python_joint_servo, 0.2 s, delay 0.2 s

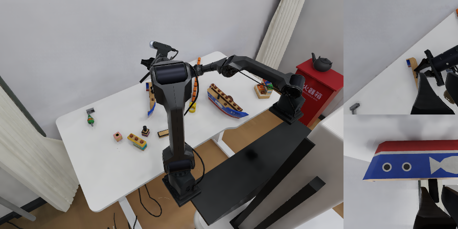R joints 26 171 -133 94 31 66, 542 80 77, 42 78 -46, -88 47 0, 24. L joints -23 98 -61 47 3 -25, 441 106 321, 73 -32 -61, -58 -76 -29, 32. Camera -257 508 932, 53 -37 -77, -57 -82 0
right.servo_j([0.446, 2.983, -2.326, 1.632, 0.549, 1.160])
right.gripper.move(0.024)
left.servo_j([-0.395, 1.714, -1.070, 0.824, 0.046, -0.441])
left.gripper.move(0.032)

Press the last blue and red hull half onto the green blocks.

right.servo_j([0.446, 3.012, -2.365, 1.624, 0.552, 1.169])
right.gripper.move(0.023)
